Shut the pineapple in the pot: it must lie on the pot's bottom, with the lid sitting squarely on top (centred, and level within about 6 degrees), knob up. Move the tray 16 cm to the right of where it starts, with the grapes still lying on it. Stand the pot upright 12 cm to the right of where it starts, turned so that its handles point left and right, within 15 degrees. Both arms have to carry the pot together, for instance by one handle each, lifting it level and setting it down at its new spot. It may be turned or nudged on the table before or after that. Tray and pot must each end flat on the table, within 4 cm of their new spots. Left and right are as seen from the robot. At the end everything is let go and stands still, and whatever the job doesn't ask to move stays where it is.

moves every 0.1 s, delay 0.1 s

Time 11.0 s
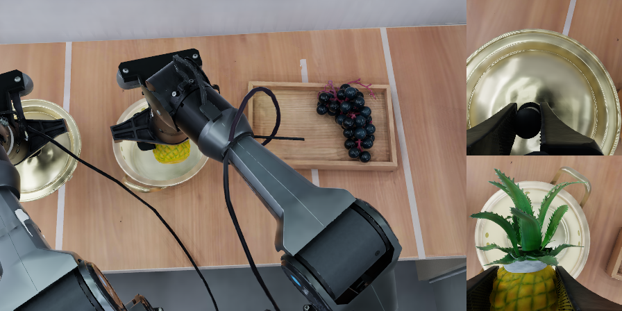C570 R478695327484597516596512527052 L423695324490594533594499533023

R498496502
R498496502
R499496502
R499497501
R499497501
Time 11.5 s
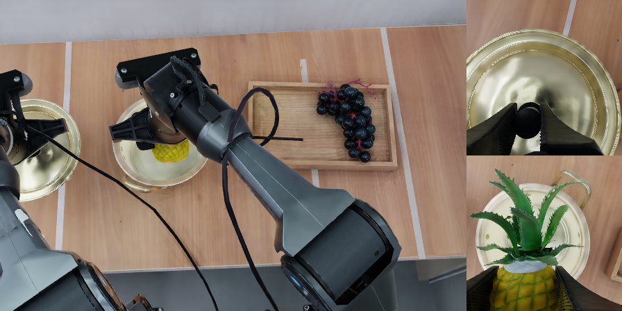C570 R478694328484597517596511527052 L423695324490594533594499533023

R499497501
R499497501
R500498500
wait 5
R497510500497500498500
R493522501494500496500
R492535501492500494500
R493544499490500492500
R495537499492500493500
R497536499493500494500
R498538500494500495500
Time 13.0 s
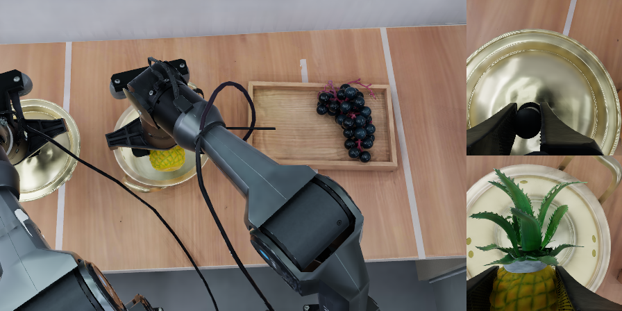C570 R475707328492599508596505527052 L423695324490594533594499533023

R499530501496501497500
R500529500497501497500
R501530498497500497500
R502526497497500498500
R502521497497500498500
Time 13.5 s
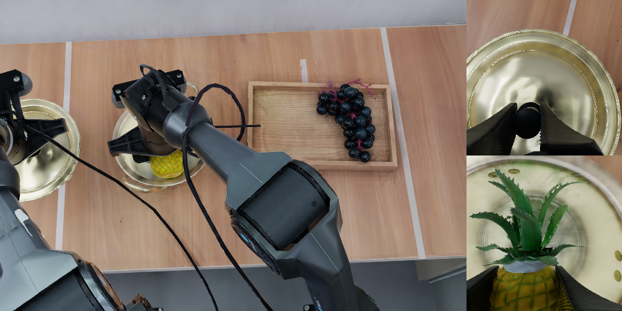C570 R474718328496600504596503526052 L423695324490594533594499533023

R502513497
R502508498
R503506497499500499514
R503506497499500499508
R503506497
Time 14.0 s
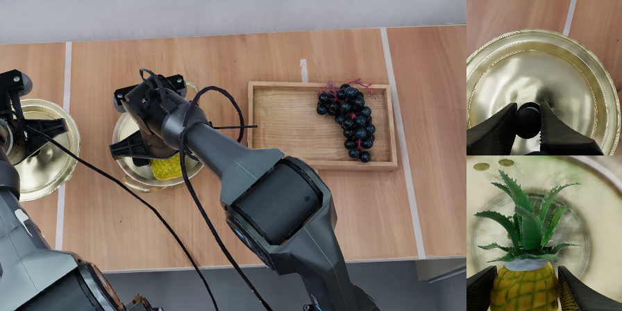C570 R474722328496600504596503526060 L423695324490594533594499533023

R503505497
R503504497
R503504496
R502504497
R502493497
